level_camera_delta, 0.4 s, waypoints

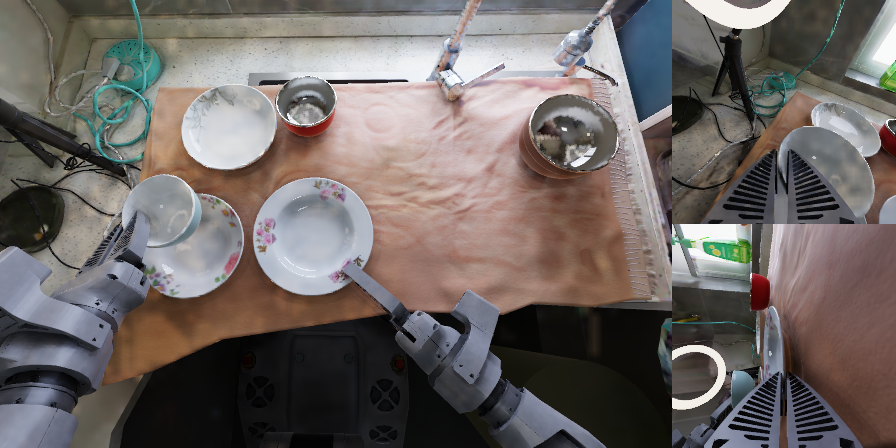R 17 489 37, -70 27 66, 20 96 -18, 4. L -316 419 106, -21 60 77, 90 -19 39, 13. Camera 516, -2 97 24, 100 2 0

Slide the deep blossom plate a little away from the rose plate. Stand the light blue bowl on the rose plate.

R508500493500499502496 L508542467498500501487
